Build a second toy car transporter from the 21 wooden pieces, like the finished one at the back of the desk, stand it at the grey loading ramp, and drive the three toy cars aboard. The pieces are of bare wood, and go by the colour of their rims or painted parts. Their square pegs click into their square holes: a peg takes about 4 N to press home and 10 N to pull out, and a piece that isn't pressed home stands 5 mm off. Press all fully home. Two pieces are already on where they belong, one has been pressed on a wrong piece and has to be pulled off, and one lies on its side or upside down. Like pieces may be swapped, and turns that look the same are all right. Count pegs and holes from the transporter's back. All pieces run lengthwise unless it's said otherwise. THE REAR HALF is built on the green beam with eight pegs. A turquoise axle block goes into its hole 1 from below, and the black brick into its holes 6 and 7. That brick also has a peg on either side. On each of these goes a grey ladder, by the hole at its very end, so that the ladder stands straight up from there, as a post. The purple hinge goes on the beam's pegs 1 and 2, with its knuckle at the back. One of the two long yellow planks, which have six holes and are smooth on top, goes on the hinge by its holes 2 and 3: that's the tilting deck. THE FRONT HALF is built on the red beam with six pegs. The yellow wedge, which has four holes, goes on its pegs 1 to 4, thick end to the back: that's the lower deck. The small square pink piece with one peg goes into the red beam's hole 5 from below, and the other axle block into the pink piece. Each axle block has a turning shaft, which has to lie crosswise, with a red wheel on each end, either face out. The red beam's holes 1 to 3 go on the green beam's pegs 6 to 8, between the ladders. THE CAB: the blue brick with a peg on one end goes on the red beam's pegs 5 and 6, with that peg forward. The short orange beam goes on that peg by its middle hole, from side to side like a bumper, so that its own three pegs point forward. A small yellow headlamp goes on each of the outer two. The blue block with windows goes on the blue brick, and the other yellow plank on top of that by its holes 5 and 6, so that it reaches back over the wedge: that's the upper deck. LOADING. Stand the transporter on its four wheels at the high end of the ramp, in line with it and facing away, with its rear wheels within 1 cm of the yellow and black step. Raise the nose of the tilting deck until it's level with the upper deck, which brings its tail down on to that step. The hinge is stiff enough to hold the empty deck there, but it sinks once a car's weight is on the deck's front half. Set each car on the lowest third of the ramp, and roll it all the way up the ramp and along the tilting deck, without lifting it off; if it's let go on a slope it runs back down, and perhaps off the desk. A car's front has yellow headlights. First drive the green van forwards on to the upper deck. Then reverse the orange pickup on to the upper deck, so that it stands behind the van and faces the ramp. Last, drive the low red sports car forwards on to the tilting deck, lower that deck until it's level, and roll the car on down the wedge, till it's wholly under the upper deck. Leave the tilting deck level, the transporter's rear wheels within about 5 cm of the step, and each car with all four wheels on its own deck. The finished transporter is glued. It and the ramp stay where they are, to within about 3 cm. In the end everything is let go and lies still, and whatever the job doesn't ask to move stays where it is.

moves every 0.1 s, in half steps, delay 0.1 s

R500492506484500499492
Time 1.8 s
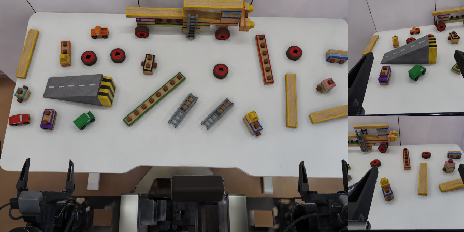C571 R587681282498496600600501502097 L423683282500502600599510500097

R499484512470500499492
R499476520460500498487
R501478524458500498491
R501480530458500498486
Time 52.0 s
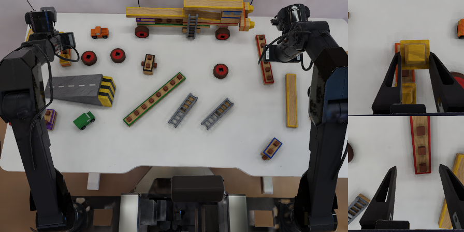C571 R576717370496596527600504501052 L403723392491576564599501513031

R504518504498494498500 L490514504502498500490
R504518504498494498500 L490514506
R504518504498494498500 L490512504
R504516504498494496500 L490516502
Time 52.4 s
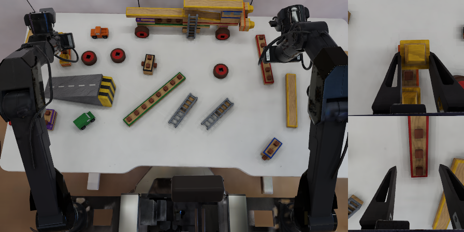C571 R577719371497596526600502506052 L402725393491576565599501514031

R502512504 L492510502
R500508502 L496504500
R498506500
R498504500
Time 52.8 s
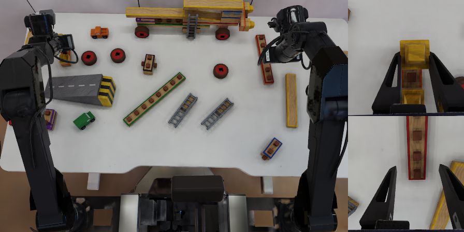C571 R577721371498597526600500508052 L401727393490576565599501514031

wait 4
R500528500 L496508502
R502552498 L496518504498500498490
R502546492 L498518502
R502542490 L498516500
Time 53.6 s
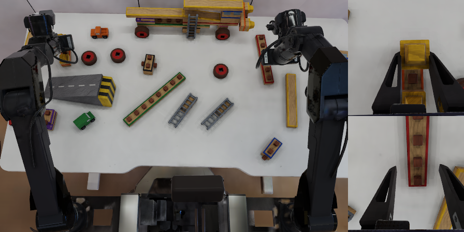C571 R577726371498596526600500508052 L400729394491576565599500514031

R502538496 L500510502
R502538496 L500508500
R502532496 L500510500
R502524496 L500508500
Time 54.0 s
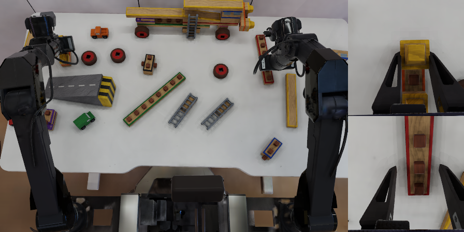C571 R578733371498596526600500508052 L400730394491576564599500514031

R502518498 L500510500
R502516498 L500510500
R502518498 L500510500
R502516498 L500508500
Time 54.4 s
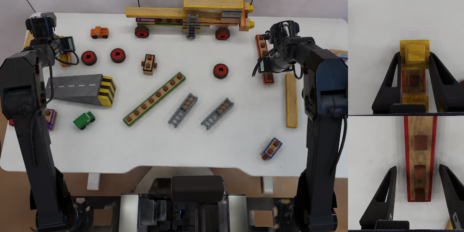C571 R578736371498596526600500508052 L400732394491576564599500514031

R502514498 L500510498
R502512498 L500510498
R502508498 L500510498
R502504498 L500510498
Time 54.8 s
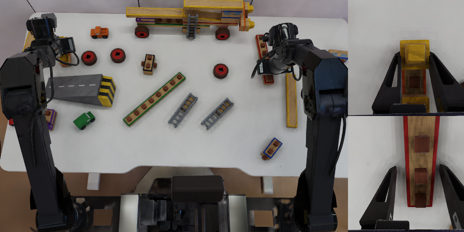C571 R578739371498597526600500508052 L400733394491576565599500514031

R502502500500500502460 L500508500
R502500500500500502460 L500506500
R502500498500500500461 L500504500
R500500498500500500470
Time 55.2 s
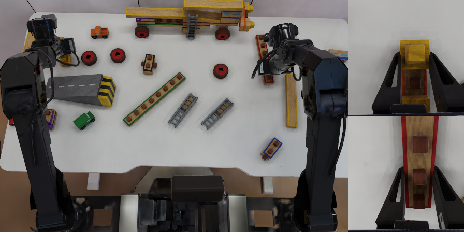C571 R578739371498597526600500508031 L400733394491576564599500514031

R500500498498500500470
R500500500498500500470
hold
hold
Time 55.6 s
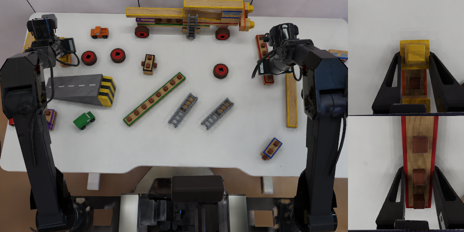C571 R578739371498597526600500508031 L400733394491576564599500514031

hold
L500512496498502500490
L502520492496502500490
L502524490494500498490
L503530486492500498490
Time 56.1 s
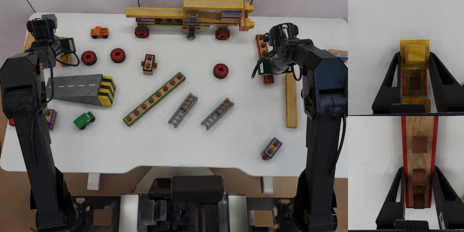C571 R578739371498597526600500508031 L400734395491575565599500513031

L503528486492500500490
L503526486492500500490
L503524486492500500490
L503522486492500500490
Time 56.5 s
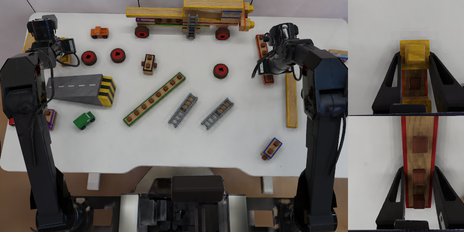C571 R578739371498597526600500508031 L400734394492575565599500513031

L503522486492500498490
L502516490494500500490
L502506494498500500490
L502500500
L500496502500500500490
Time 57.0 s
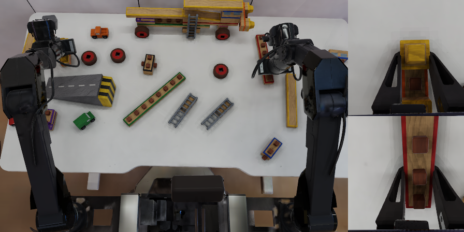C571 R578739371498597526600500508031 L400735394492576565599500513031

hold
hold
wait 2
R502486498 L502498500500500500517
R504472498 L502498500500500500517
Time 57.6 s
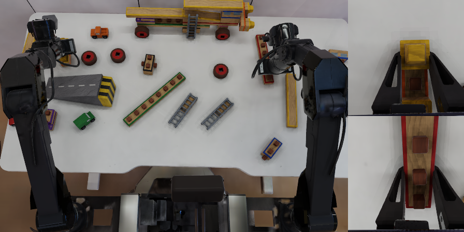C571 R578739371498597525600500508031 L400735394492576564599500513031

R506462498502498500490 L500468500502500500517
R506456500 L500428506
R504462506 L500424510506500502500
R510466504506498502490 L514422501506506502500
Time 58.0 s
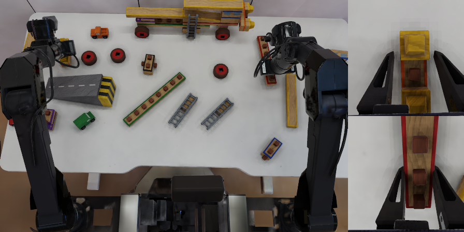C571 R579736369498597523600500509031 L401733392492579561599500513049

R520472497504496502490 L527430479500512502500
R528472493504496500490 L536428466498516502500
R530470491504496500490 L546430462498518502505
R526472491 L552444456496520502505
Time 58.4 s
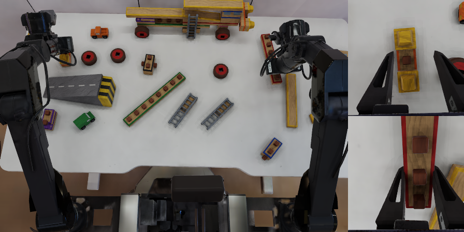C571 R583732368497597523599500512031 L404722387495580560600501506050

R526472491504496500490 L554456452494522502500
R516476495 L537466468498514502500
R518478495 L537468468500514502500
R520478493504496502490 L544470458496518502500
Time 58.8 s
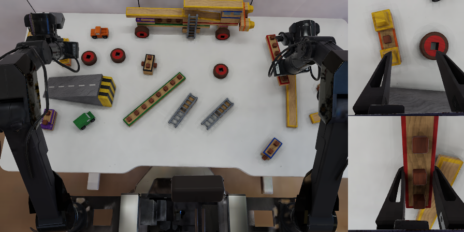C571 R587730365497597523599500515031 L412717379501583555600502495053

R526476491504496502490 L554468448494522502500
R520476497 L539468470500516502500
R520478495504498500490 L539472468500516502500
R522478491504494500490 L546476456496520502500
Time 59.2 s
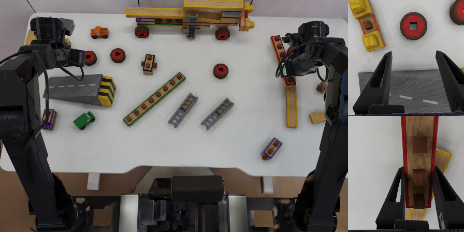C571 R591728363495597523598501518031 L420714370506586550598504483053

R529476489504496500490 L557478444494522502500
R520478495 L539476468498514502500
R520478495504498500490 L540480466498516502500
R524476491504494500490 L546484458498520502500
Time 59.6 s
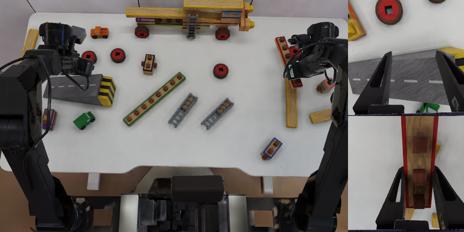C571 R595726361495597523598501521031 L428713361510589544596504471053

R533474487504496500490 L557484444494524502500
R522478493 L540482464498516502500
R522478493506496500490 L540486466498516502500
R524478491506494500490 L546492458498520502500
